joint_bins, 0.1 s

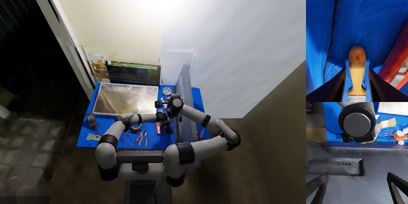R joints -66 72 -50 -141 -5 58 -92, 362 -164 332, 0 0 -100, 100 3 0, 89. L joints -54 -9 -87 -62 -42 -1 -64, 416 -141 17, 16 4 -99, -25 97 0, 34. Camera -139 -47 1247, 53 0 -85, 1 -100 0

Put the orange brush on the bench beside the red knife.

128 128 128 128 128 128 128 253 128 128 128 128 128 128 128 107
